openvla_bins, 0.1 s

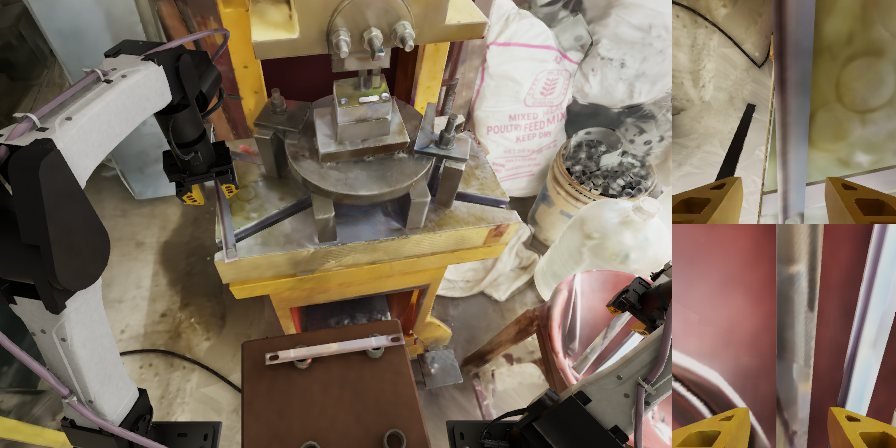R 602 195 803, 2 49 87, 65 65 -38, 36. L -212 -52 668, 3 58 81, 96 -25 14, 38. Camera 1347, -2 -58 -81

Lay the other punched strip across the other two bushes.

128 129 129 128 127 129 96 128 128 130 128 128 128 104
